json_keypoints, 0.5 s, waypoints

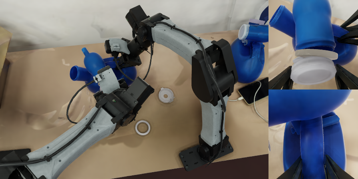R 414 -108 119, 6 66 -75, 100 -9 1, 32. L 310 -43 157, 77 7 -63, 17 -98 10, 62. Camera 3 1 803, 38 -17 -91, -36 -93 3
{"right": {"points": [406.5, -187.9, 208.7, 388.4, -106.0, 119.1, 440.1, -110.6, 119.4]}, "left": {"points": [217.1, -50.8, 232.7, 316.8, -83.2, 161.4, 303.2, -2.6, 153.0]}}

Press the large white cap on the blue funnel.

{"right": {"points": [403.9, -187.3, 204.8, 399.9, -107.9, 114.4, 419.8, -109.5, 114.3]}, "left": {"points": [233.1, -45.4, 245.4, 331.6, -59.0, 175.1, 324.7, -18.7, 169.8]}}
